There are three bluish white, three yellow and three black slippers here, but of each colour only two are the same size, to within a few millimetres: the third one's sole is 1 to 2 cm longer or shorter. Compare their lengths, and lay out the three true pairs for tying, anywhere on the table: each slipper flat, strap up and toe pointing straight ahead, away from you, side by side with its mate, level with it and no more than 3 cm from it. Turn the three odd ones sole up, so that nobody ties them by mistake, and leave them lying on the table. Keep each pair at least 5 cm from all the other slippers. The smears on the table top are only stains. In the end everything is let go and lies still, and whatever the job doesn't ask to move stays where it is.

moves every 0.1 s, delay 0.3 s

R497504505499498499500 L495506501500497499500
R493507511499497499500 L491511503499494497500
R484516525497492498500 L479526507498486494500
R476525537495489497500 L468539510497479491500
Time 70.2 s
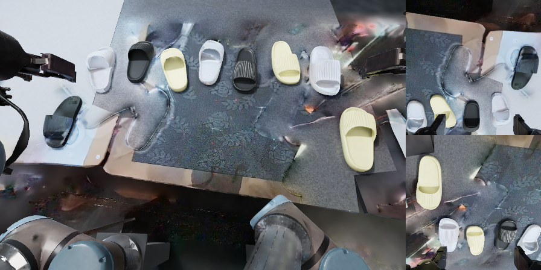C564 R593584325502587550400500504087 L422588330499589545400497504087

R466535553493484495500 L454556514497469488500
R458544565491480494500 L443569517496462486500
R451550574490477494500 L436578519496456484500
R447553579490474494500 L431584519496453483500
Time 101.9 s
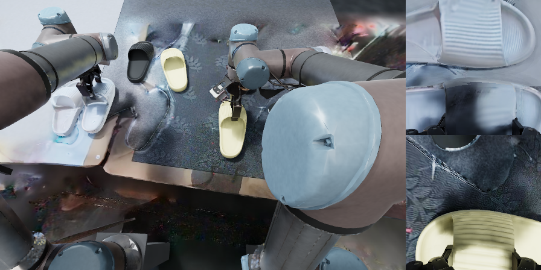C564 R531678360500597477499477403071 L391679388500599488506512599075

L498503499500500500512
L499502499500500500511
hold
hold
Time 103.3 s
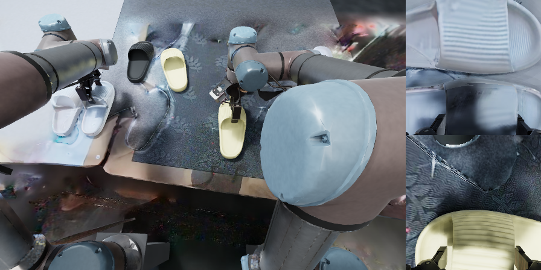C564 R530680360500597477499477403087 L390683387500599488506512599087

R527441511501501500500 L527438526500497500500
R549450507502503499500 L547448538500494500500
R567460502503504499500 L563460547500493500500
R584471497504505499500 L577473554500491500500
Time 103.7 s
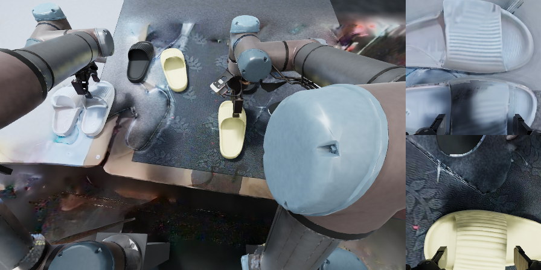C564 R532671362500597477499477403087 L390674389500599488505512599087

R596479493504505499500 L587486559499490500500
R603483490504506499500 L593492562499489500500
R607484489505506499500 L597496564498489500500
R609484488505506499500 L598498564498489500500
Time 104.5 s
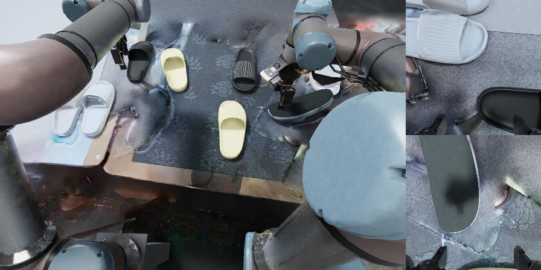C564 R572657360499598482491482402087 L426662414501599487491513599087

R611483487504507499500 L586499555499490500500
R610487487504506499500 L569499543499492500500
R610491488505506499500 L555499534499494500500
R608502489505506500500 L536500521499496500500
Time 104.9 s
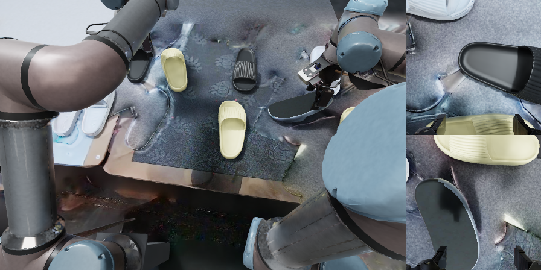C564 R598654357499599486485486402087 L449662429503599486482515597087

R606512489505506500500 L522500512
R597521490504506500500 L513500506
R588526491504505500500 L507500503
R569524492503504500500 L504499501
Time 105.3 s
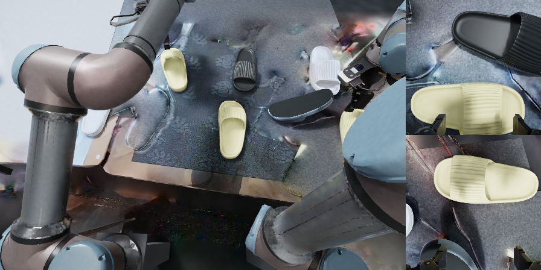C564 R624652354499599490479490403087 L463662438503599485476515596087

R554521494502503500500 L503499501
R535514496 L502499500
R521508498 L502499500
R511504499 L502499500
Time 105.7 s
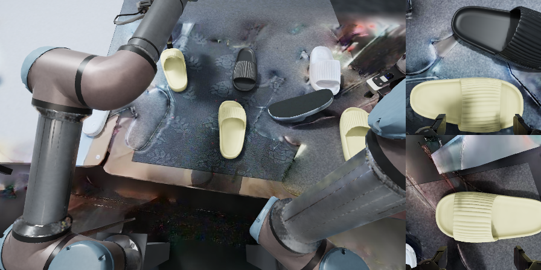C564 R645658352498600493475493403087 L465662439503599485476516596087

R506501500 L502499500
R503500500 L502499500
L502500500
L502500500
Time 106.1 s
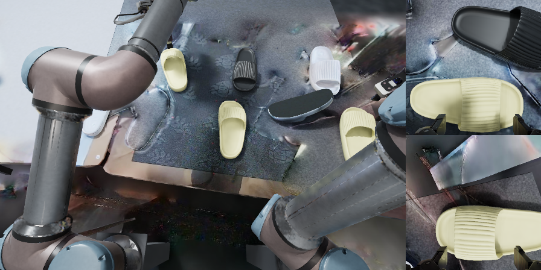C564 R652660351498600493474493404087 L465662439503599485476516596087

L502500500
R498499501
R498499501
R498499501
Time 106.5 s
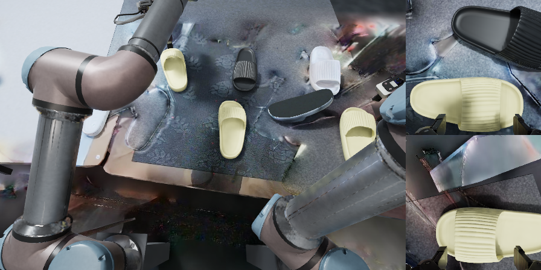C564 R653661351498600493474493404087 L465662439503599485476516596087

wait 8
R501506500 L500506500
R501512500 L500512499
R501525500 L500525499
R501538500 L499536499
R501545501 L499542498
R501549501 L500545498
R500547500 L500543497
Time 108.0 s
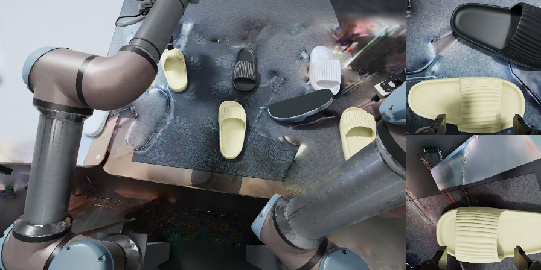C564 R652663351498600494474494404087 L466665439503599485476516596087

R500543500 L500540497
R500534499 L500532497
R500526499 L501525497
R500518499500500500460 L501517498500500500460
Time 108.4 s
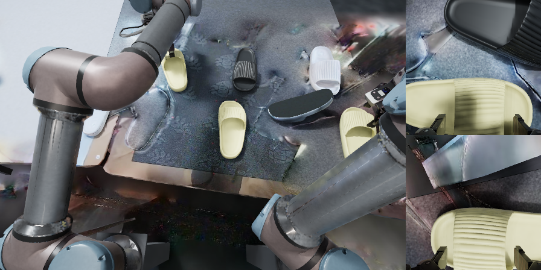C564 R653673351498600494474494404087 L465674439503599485476516596087

R500512499500500500460 L501511498500500500460
R500508499500500500460 L500506499500500500460
R500505499 L500503499
R500497500500500500460 L501495498500500500460
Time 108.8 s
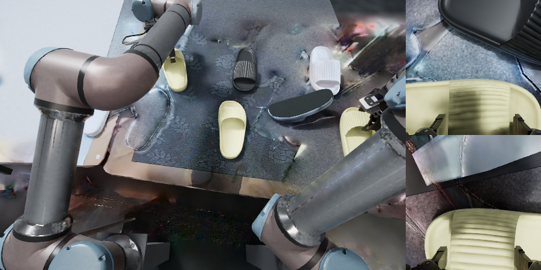C564 R653679351498600494474494404087 L465681438503599485476516596087

R500490499500500500460 L501489497500501500460
R500471499500500500460 L506481487500502500460
R500454500500500500460 L511473476500503500460
R498434501500501500490 L520471457500504500490
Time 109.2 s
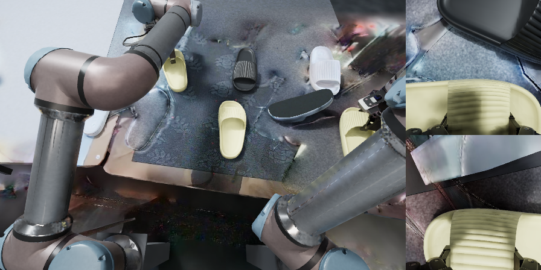C564 R653680351499600494474494404075 L466682438503599485476516596070

R496420502499502501490 L527473441501506499490
R485418508498506503490 L535479423501508499490
R475421514496509505490 L540485411501509499490
R456435525494516509490 L543490402500510500490
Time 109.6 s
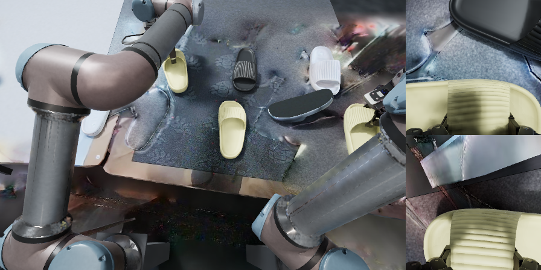C564 R653671351498600494474494404074 L468677433503599484478516596070

R441448534492522513490 L545493398500510500490
R426462543490528516490 L545495395500510500490
R416473549489532519490 L546496394500510500490
R410479552490535521490 L545498395501510500490
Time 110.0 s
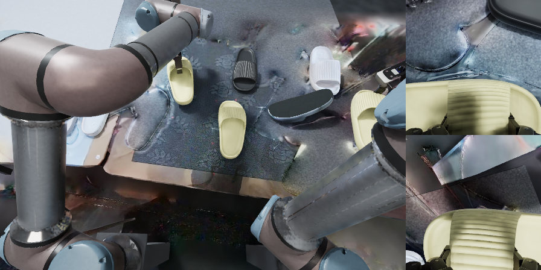C564 R647652354494599491467490406074 L477673413502599484485516598070

R406482554491537522490 L545499396501510500490
R405484556492539523490 L540506406501509500490
R404485557494539524490 L536512415500509500490
R404485557495540525490 L527520435500507500490
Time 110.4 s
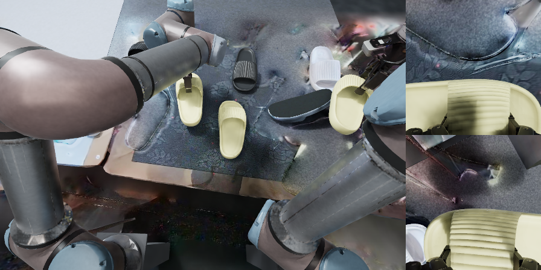C564 R628644366476596488447477419074 L488672388501599484493516598069

R405485558497540525490 L520525452500505499490
R413486553498537523490 L513523470500503499490
R420487549500535521490 L508520482
R437490539500528517490 L504513491500501500518
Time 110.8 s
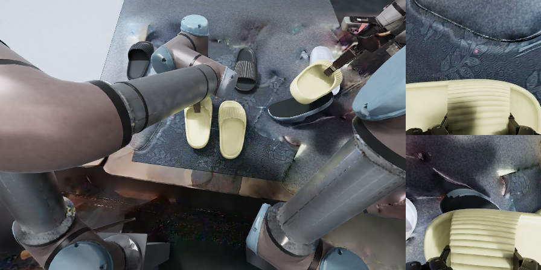C564 R605640380455589495430461441074 L497675367499599484500516599069

R451491530501522513490 L502509495500500500518
R468494519501514508490 L501506498500500500518
R481497511500508505490 L500503499500500500518
R490499506500504503490 L500502499500500500516
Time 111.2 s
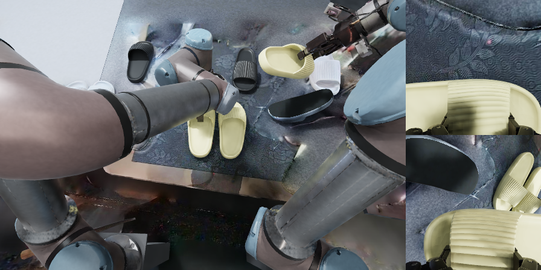C564 R588637391442581509423449461074 L499680362500599484502516599069

R495500503
R497500502
hold
hold
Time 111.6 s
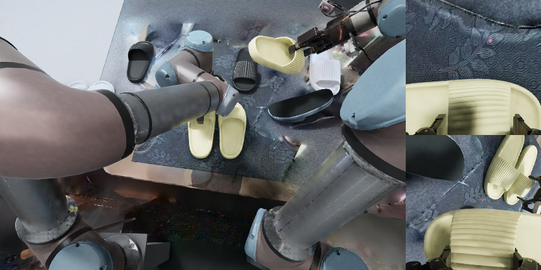C564 R580636396438576516423444469074 L499681361500599484502516599087

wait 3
L500493502
L500485503
L501467506501499499500
L502450509502498499500
L507432513504490495488
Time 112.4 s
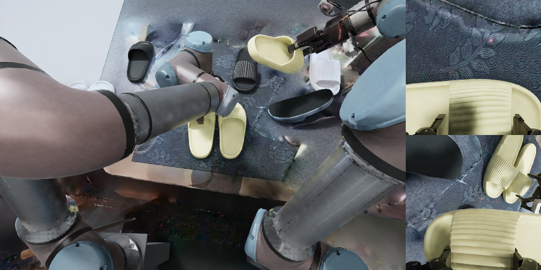C564 R580636396437576516423443470074 L499681361500599484502516599087

L511420516505482492488
L520414519507468484477
L528413521508456478477
L535414522506446470483
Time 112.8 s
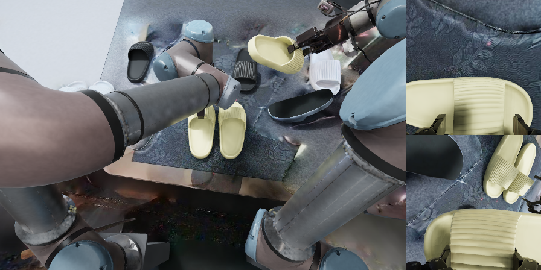C564 R580636396437576516423443470074 L500671362501599485499515599087

L540415523504439464485
L543416523499436459494
L544416523494435455500
L544416523488438451500
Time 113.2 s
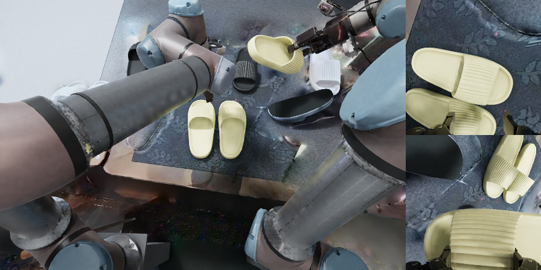C564 R580636396437576516423443470074 L506652367521598495469512594065

L544416522483441448500
L540422520480449449500
L536428518479456451500
L528443514482467460500
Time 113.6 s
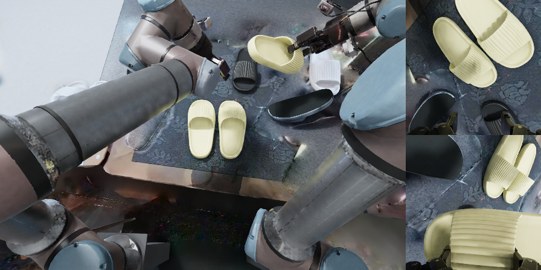C564 R580636396437576516423443470074 L518632373553584512432533566060

L522457510485476468500
L514472507490485479500
L508483504494492487500
L503491502496496493500
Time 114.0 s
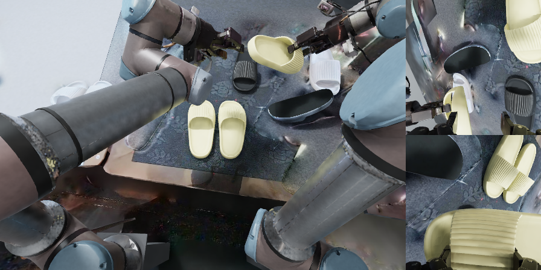C564 R580636396437576516423443470074 L527615377575561526434568530060

L501496501498498497500
L500498501
hold
hold
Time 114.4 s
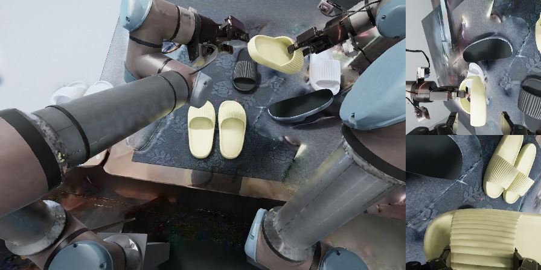C564 R580636396437576516423443470074 L530610379580552529442579519060

hold
L505503503500500500490
L511507505500500500490
L524515510500500500490
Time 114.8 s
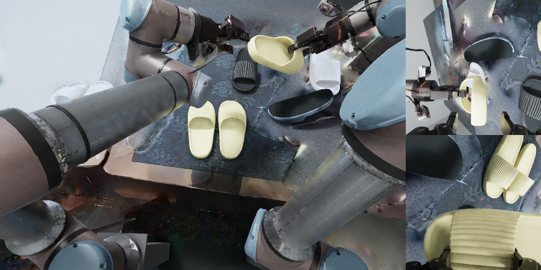C564 R580636396437576516423443470074 L530610379580552529442579518060

L536522515
L543526517
L546528518
L539524515
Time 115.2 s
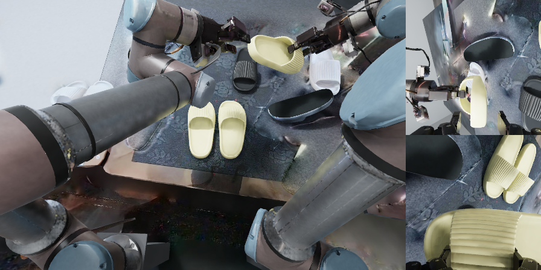C564 R580636396437576516423443470074 L531611379580552529442579518052

L532520512
L521513508500500499460
L514508505500500499460
L507504503500500499460
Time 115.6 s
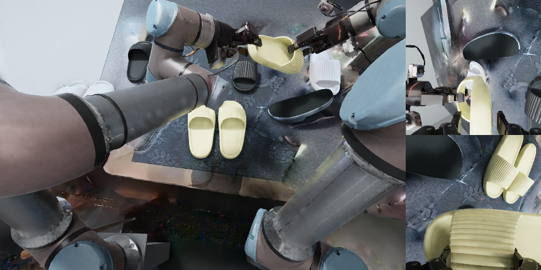C564 R580636396437576516423443470074 L541617383580552529442579518050

L504501502
L502500501501500500463
L502498500501500500477
R499500499500500500514 L502498500501500500480
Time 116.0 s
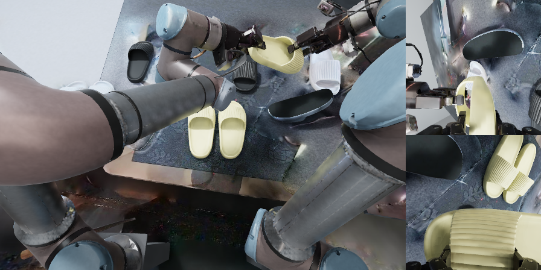C564 R580636396437576516423443470074 L546621385580552529442580518030

R499500499500500500513 L502498500501500500480
R503494498500500500513 L502499500500500500480
R508489497500500500513 L501499500
R520478495501499499509
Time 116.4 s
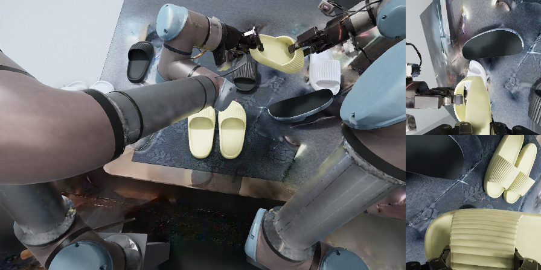C564 R580636396437576517423443470075 L546621385580552530442580518020

R532468494501498498500
R547470497506493493500 L498501507505502502490
R559475500510488487500 L495502513510504504490
R568498508516478478500 L488508529523509510490
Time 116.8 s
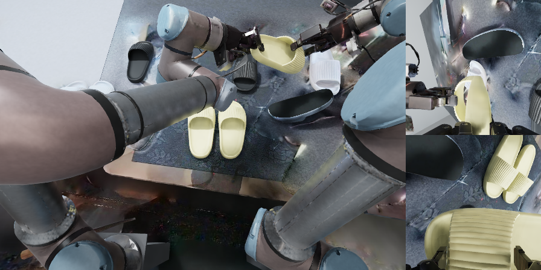C564 R581634396437576517423444470087 L547621385580552530442579518020

R575520515521470470500 L482512544534512516490
R579543523523460463500 L475518562547518524490
R582559528524454458500 L470522577557522531490
R583568532521449455500 L465525586562525537490
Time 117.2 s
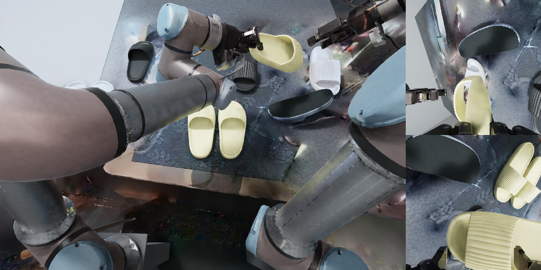C564 R595628395444581517422454458087 L546622388579552531440576526020

R583573534519446453500 L463527592565527542490
R576571532514448455500 L461528595564528546490
R570566529510451458500 L460528596563529550490
R556553523505461466500 L460528597560530553490
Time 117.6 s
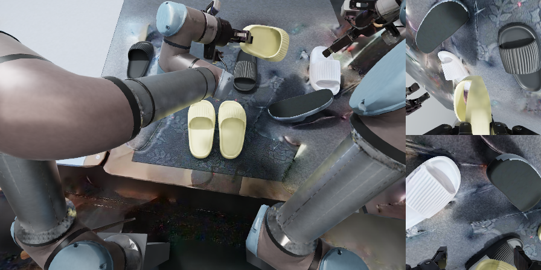C564 R612637400464591518430486430087 L541626402575553540435548559020

R544542518502469474500 L460529598558530556490
R528528512501480483500 L459530598555531559490
R517518507500488490500 L459531598553531562490
R509511504500493495500 L462535590546528559490
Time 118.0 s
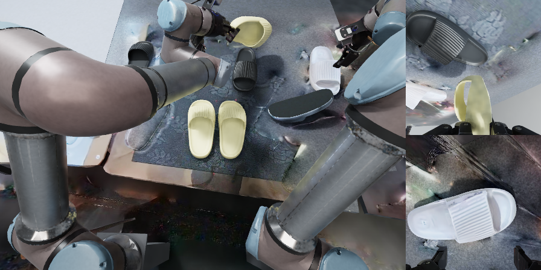C564 R631655408494598520470517406087 L531633428564554554449477583020

R504507502500497497500 L465540582540526555490
R501505500 L472542564530520544490
R500504500 L479543548522515534490
R500503500 L486536530513510522490
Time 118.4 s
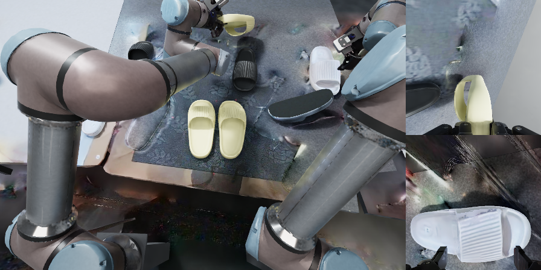C564 R637660410502598520485520403087 L523639448554555564486431571020

R500503500 L492528517508506513490
R500503500 L495518509504503506540
R500503500 L497511505502501503540
R499503500 L496510499501500502540
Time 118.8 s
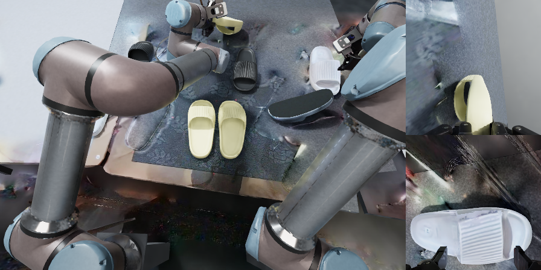C564 R637660411503598520486520403087 L517650463544556570525418551020

R499503500 L494512494499500501540
R499502500 L489521484498500502532
R499502499 L484531475496500503518
L480537469494500504500
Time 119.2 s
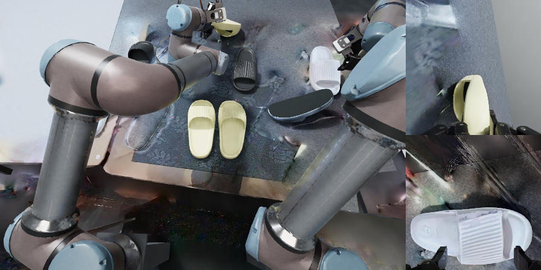C564 R637660411503598520486520403087 L516654464543556570529417548035

L478540465493500504500
L477545464491500505500
L477547464491500506500
L481540469491500505500
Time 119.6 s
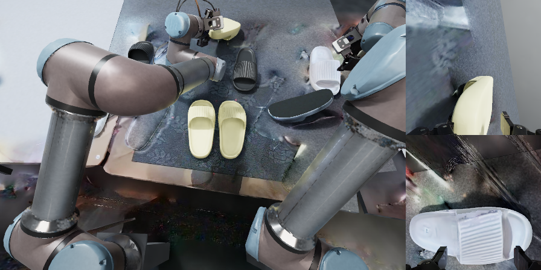C564 R637661411503598520486520403087 L513661459542560568531420551060

L484534475493500505500
L489522483495500503500
L493513490497500502500
L496506495
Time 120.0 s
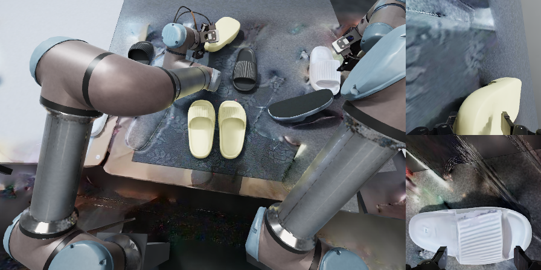C564 R637661410503598520486520403087 L508672451539566564535425557060

L497502497
L498500499
hold
L499498500
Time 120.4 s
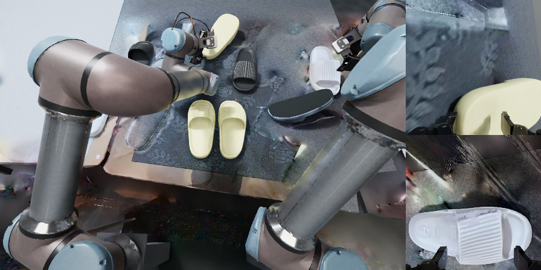C564 R637661410503598520486520403087 L506677448538569561536428559060

L499498500
L499498500
L499498500
hold
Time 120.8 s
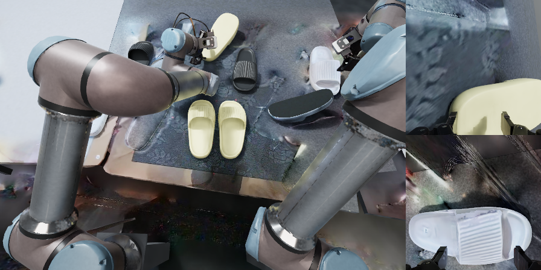C564 R637661410503598520486520403087 L506677448538569561536428559060

hold
hold
hold
hold
R501506501 L498495495
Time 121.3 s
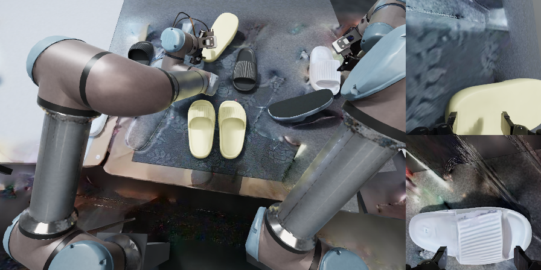C564 R637661410503598520486520403087 L506677448538569561536428559060

R501512502 L495490490
R501525503 L489476478499499499500
R502537504 L483463468498499498500
R501545504 L485446457493493491500
R501549504 L488434449488489485500
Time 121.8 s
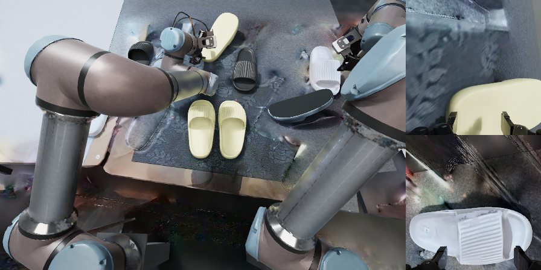C564 R637661411503598520486520403087 L505676447538569561536428559060

R500547504 L500426446479479474500
R500543504 L511421446471472465500
R500534504 L523418447463464458500
R500527503 L532416448456459454500
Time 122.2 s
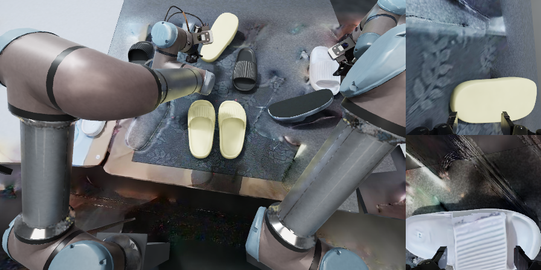C564 R638670412503598520486520403087 L502664438539570560529429564060

R499519502499500501460 L537415449451456453500
R499513501499500501460 L540415449448455453500
R499508500499500501460 L541413450445454454500
R499505501 L542413450443454456500
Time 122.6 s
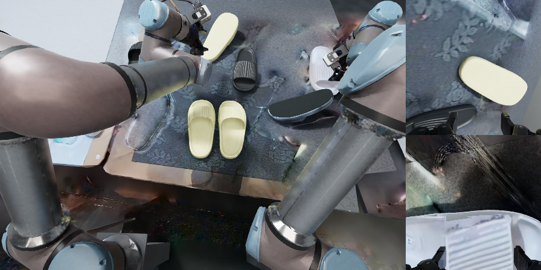C564 R638678413503598520486520403087 L505645425547572551488448585060

R498498500500499500460 L542413450441454459500
R497492500500499500460 L542413450439454461500
R489479499503492498460 L539418454441458465500
R482467499505485497490 L536424457444461469500
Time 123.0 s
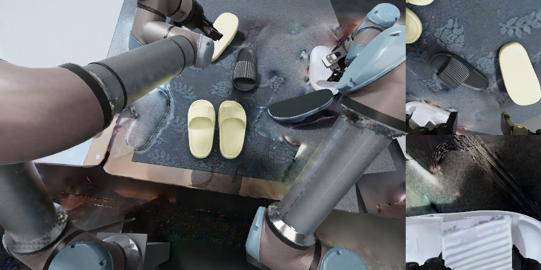C564 R638680413503598520486520403077 L515625413558572538444502583060

R467454498511471495490 L529438466454469476500
R454446497516459494490 L523451473464476482500
R439442496522447495490 L516468482476485489500
R428441494526438496490 L510480489486491493500
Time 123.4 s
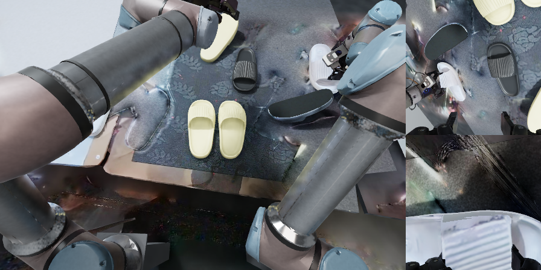C564 R637677413503598521489521403076 L523607403567569527429549550060

R421441493529433500490 L506489494492496496500
R417441492530430503490 L504494497496498498500
R415440492530429509490 L503497498
R413440491529429513490 L502498499
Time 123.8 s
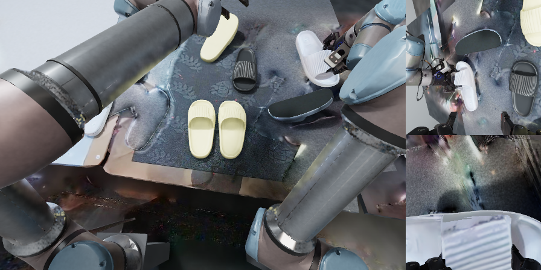C564 R623663412495593536530536412076 L528596397572567520430569518060

R413440490526430518490 L502499499
R414439490524431522490 L502499499
R422443490519438523490 L502499500
R429448491515444523490 L502499500
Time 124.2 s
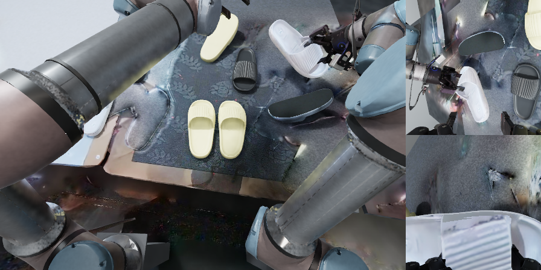C564 R602649411464582545569556454076 L528595397572566520431571515060

R442459492510456520490
R455467494506466516490
R470479496503478511490
R482488498502487507490
